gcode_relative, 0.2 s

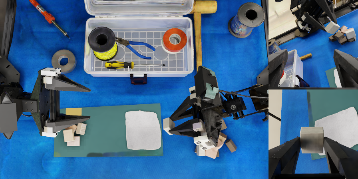R -115 -87 147, -24 81 -54, 88 -5 -47, 29. L -76 121 212, -5 -100 -2, -90 6 -43, 56. Camera -159 6 785, 20 1 -98, 1 -100 -1

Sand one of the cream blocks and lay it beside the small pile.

T1 G91 G1 X-1.1 Y17.9 Z3.8 A5.7 B2.9 C-3.5 S0.0
T2 G91 G1 X-13.0 Y-15.2 Z-15.3 A-0.2 B-5.6 C0.8 S56.0
